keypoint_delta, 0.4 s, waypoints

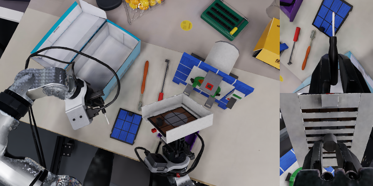R 93 619 90, -9 -71 70, 45 -65 -61, 18. L -114 668 162, 42 90 -8, -89 40 -20, 12. Camera 807, 0 96 28, 100 0 0

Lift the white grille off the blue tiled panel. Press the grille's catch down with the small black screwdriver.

R518491516463475462439499479 L466542505507489463482505469
